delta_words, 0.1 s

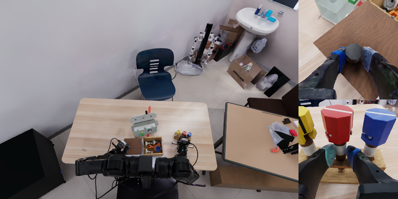R 280 1254 470, 20 16 97, 98 1 -21, 16. L -155 1222 378, 55 56 62, 74 2 -68, 22. Camera 1321, 0 84 54, 100 -1 0

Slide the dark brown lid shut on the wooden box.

R right 0 tipaway 0 open 12 L close 22
